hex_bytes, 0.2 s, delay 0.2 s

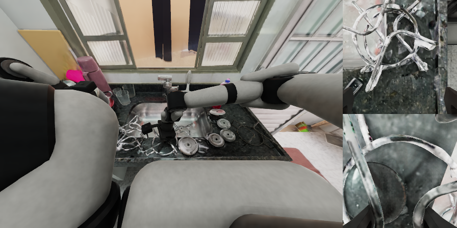R -36 446 248, -18 97 -16, -27 11 96, 42. L -297 271 256, 43 90 -1, 0 0 -100, 80. Base. Camera 488, 1 72 69, 100 -1 0

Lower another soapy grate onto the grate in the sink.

8217F47FD80D7F8802FFF8008008008008008001DB800800800
